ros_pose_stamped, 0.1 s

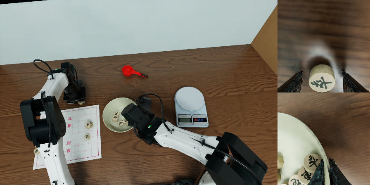R 322 -28 101, 66 9 -74, -14 -96 -24, 8. L 461 274 18, 3 0 -100, 2 -100 0, 39. Camera 23 -15 813, 50 -3 -87, -10 -99 -2
right_pose: {position: {x: 0.3217, y: -0.0282, z: 0.1005}, orientation: {x: -0.927, y: 0.109, z: -0.348, w: 0.087}}
right_gripper: {position: 0.0076}
left_pose: {position: {x: 0.4612, y: 0.2739, z: 0.0177}, orientation: {x: -1.000, y: -0.008, z: -0.014, w: 0.002}}
left_gripper: {position: 0.0387}

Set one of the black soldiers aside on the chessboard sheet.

right_pose: {position: {x: 0.3216, y: -0.0279, z: 0.1004}, orientation: {x: -0.927, y: 0.110, z: -0.348, w: 0.088}}
right_gripper: {position: 0.0000}
left_pose: {position: {x: 0.4622, y: 0.2700, z: 0.0682}, orientation: {x: -0.998, y: -0.008, z: -0.055, w: 0.002}}
left_gripper: {position: 0.0395}
